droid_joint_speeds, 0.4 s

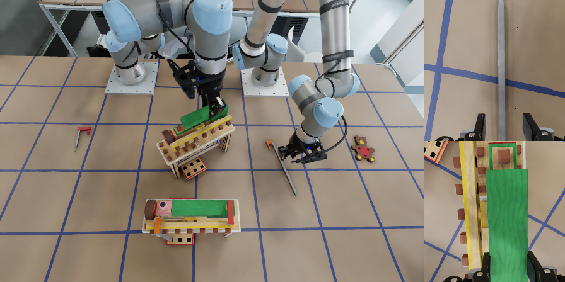R joints 120 -75 79 -95 -90 89, 460 44 301, 0 0 -100, -86 -51 0, 40. L joints -75 -104 -117 -49 90 2, 519 378 73, 0 0 -100, 23 -97 0, 44. Camera 869 24 809, -50 5 -87, 2 100 4

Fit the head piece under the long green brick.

[0.00, 0.00, 0.02, -0.02, 0.00, 0.00, 1.00, 0.00, 0.00, 0.00, 0.00, 0.00, 0.00, 0.51]
